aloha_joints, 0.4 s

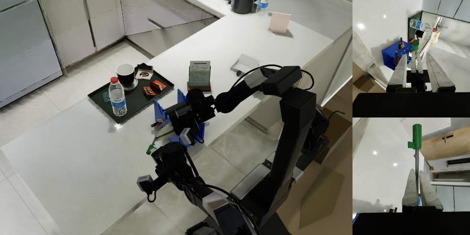R joints 58 133 -95 -16 4 -73, 329 208 231, 42 83 -37, 48 14 87, 6. L joints -15 58 -26 -6 3 -102, 249 278 265, 86 -19 -47, 50 12 86, 35. Camera -235 649 1148, 48 -45 -75, -69 -73 0
[-0.264, 1.005, -0.454, -0.109, 0.044, -1.786, 0.35, 1.006, 2.322, -1.664, -0.287, 0.075, -1.279, 0.06]

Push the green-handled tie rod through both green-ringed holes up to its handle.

[-0.256, 1.041, -0.437, -0.170, 0.035, -1.799, 0.37, 1.006, 2.322, -1.664, -0.287, 0.075, -1.279, 0.00]
